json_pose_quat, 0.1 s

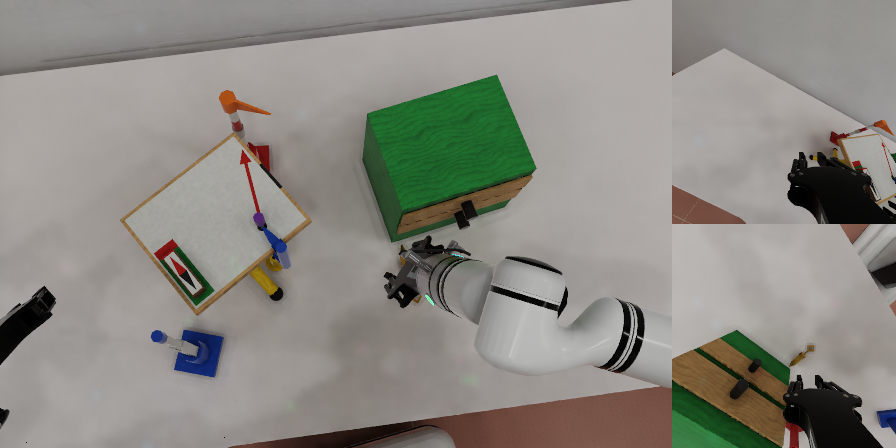R 324 -108 71, 32 15 -93, -67 73 -11, 28. L 341 296 231, 52 -8 -85, 30 -92 27, 27. Camera 171 13 935, 25 -6 -97, -23 -97 0
{"right": {"position": [0.324, -0.108, 0.071], "rotation": [0.181, -0.366, 0.913, 0.012], "gripper": 0.028}, "left": {"position": [0.341, 0.296, 0.231], "rotation": [0.093, 0.944, 0.184, 0.257], "gripper": 0.027}}

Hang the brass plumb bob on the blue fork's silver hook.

{"right": {"position": [0.322, -0.113, 0.068], "rotation": [0.165, -0.291, 0.942, 0.013], "gripper": 0.029}}
